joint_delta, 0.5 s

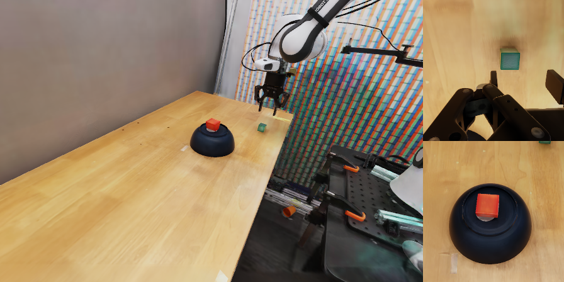R joints -33 19 13 -132 -8 150 -104, 497 -175 94, 0 0 -100, -100 0 0, 59. Camera 305 633 406, 41 -75 -52, -85 -52 9

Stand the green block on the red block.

R512551485514484536509501
